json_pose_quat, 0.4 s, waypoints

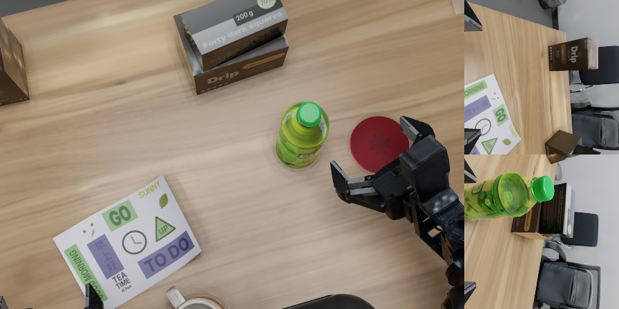R 344 -228 129, 85 26 -46, 30 -95 1, 107. L 260 230 123, 81 -10 -58, -13 -99 -1, 107. Camera 146 10 1126, 22 -6 -97, -26 -96 0
{"right": {"position": [0.344, -0.228, 0.129], "rotation": [0.074, -0.844, -0.133, -0.514], "gripper": 0.107}, "left": {"position": [0.260, 0.230, 0.123], "rotation": [0.024, 0.886, -0.060, 0.460], "gripper": 0.107}}

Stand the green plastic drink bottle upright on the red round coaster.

{"right": {"position": [0.315, -0.181, 0.124], "rotation": [0.088, -0.841, -0.141, -0.515]}}
